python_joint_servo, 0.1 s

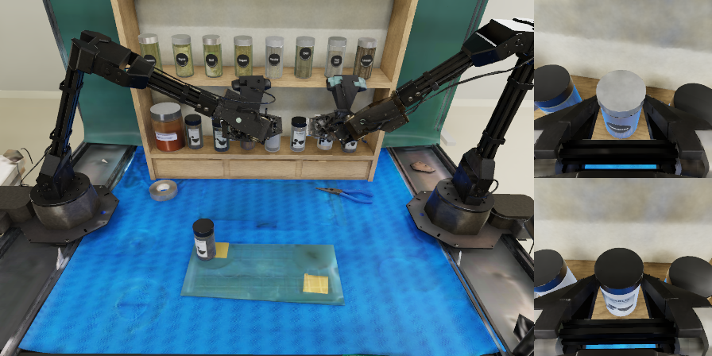R joints -7 -1 43 -76 63 126, 218 -171 163, 89 9 -45, 9 -100 -2, 41. L joints 4 27 1 63 83 -118, 216 47 160, 88 17 -45, 19 -98 0, 41. Camera -621 5 603, 81 -1 -59, 0 -100 2
right.servo_j([-0.123, -0.018, 0.748, -1.333, 1.097, 2.207])
right.gripper.move(0.041)
left.servo_j([0.075, 0.466, 0.023, 1.106, 1.449, -2.064])
left.gripper.move(0.041)

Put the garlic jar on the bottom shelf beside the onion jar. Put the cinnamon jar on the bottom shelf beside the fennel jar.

right.servo_j([-0.124, 0.023, 0.745, -1.367, 1.094, 2.228])
right.gripper.move(0.030)
left.servo_j([0.076, 0.470, 0.041, 1.118, 1.439, -2.084])
left.gripper.move(0.031)
